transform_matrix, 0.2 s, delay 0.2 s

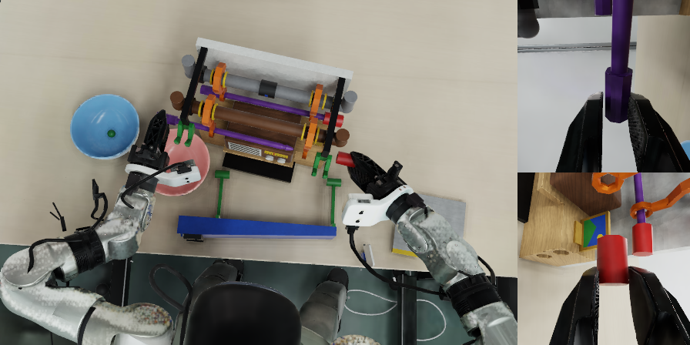R 325 -134 153, 68 64 -36, 51 -5 86, 21. L 357 197 154, 99 -12 -3, -2 2 -100, 17. Camera 77 -5 940, 26 3 -97, 13 -99 0
right matrix: -0.530 0.508 0.679 0.325 0.768 -0.053 0.639 -0.134 0.360 0.860 -0.362 0.153; gripper: 0.021
left matrix: -0.118 -0.024 0.993 0.357 -0.993 0.019 -0.117 0.197 -0.016 -1.000 -0.026 0.154; gripper: 0.017

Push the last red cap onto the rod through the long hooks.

right matrix: -0.530 0.507 0.679 0.325 0.768 -0.053 0.639 -0.134 0.360 0.860 -0.362 0.152; gripper: 0.009
left matrix: -0.108 -0.025 0.994 0.357 -0.994 0.024 -0.107 0.198 -0.021 -0.999 -0.027 0.153; gripper: 0.001
